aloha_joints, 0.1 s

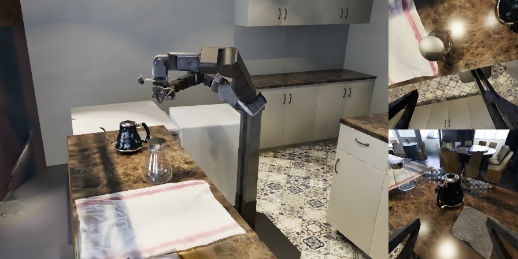R joints -111 90 114 -129 -88 -3 13, 494 -274 254, 79 56 -26, 58 -82 0, 99. L joints 139 -27 -134 73 134 14 -89, 611 228 385, 1 1 -100, -25 -97 -1, 99. Torso joints 20. Base. Camera 992 1784 811, -31 -89 -34, -94 33 0
[2.424, -0.472, -2.340, 1.265, 2.341, 0.236, -1.561, 0.99, -1.941, 1.579, 1.990, -2.247, -1.542, -0.055, 0.230, 0.99, 0.020, 0.000, 0.000, 0.000]

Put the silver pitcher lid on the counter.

[2.424, -0.472, -2.340, 1.265, 2.341, 0.236, -1.561, 0.99, -1.941, 1.579, 1.990, -2.247, -1.542, -0.055, 0.231, 0.99, 0.020, 0.010, -0.003, 0.000]
